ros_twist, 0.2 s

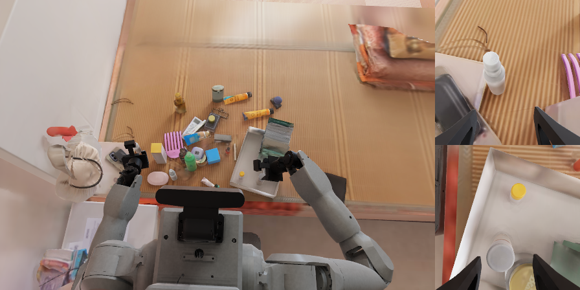R 408 -221 132, 0 44 -90, 100 4 3, 49. L 475 348 112, 71 16 -69, 24 -97 2, 55. Camera 21 -38 1378, 38 2 -93, 5 -100 0

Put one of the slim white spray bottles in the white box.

right_twist: {linear: {x: -0.020, y: -0.071, z: 0.072}, angular: {x: 0.24, y: -0.01, z: -0.50}}
right_gripper: {position: 0.050}
left_twist: {linear: {x: 0.009, y: 0.009, z: -0.009}, angular: {x: 0.00, y: -0.02, z: 0.00}}
left_gripper: {position: 0.057}
